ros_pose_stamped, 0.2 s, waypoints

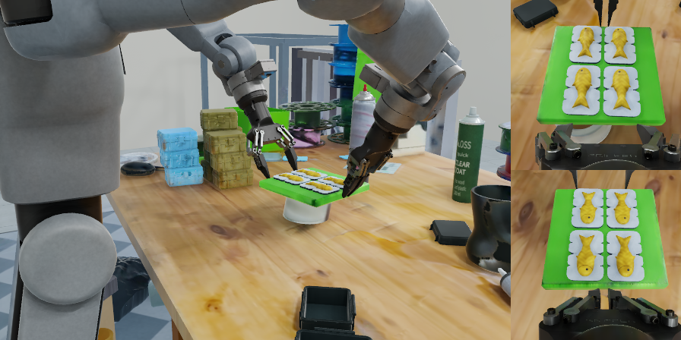R 514 -106 95, -14 49 -86, 96 27 0, 10. L 463 69 92, 15 -52 -84, -96 -29 1, 81. Camera -40 -910 413, 39 88 -27, 91 -41 -1
right_pose: {position: {x: 0.5138, y: -0.1056, z: 0.0955}, orientation: {x: -0.584, y: -0.769, z: -0.157, w: 0.210}}
right_gripper: {position: 0.0099}
left_pose: {position: {x: 0.4631, y: 0.0686, z: 0.0918}, orientation: {x: 0.770, y: -0.570, z: 0.227, w: 0.172}}
left_gripper: {position: 0.0810}

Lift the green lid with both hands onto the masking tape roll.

right_pose: {position: {x: 0.5177, y: -0.0839, z: 0.0985}, orientation: {x: -0.578, y: -0.769, z: -0.161, w: 0.218}}
right_gripper: {position: 0.0097}
left_pose: {position: {x: 0.4729, y: 0.0759, z: 0.0978}, orientation: {x: 0.767, y: -0.570, z: 0.236, w: 0.175}}
left_gripper: {position: 0.0798}
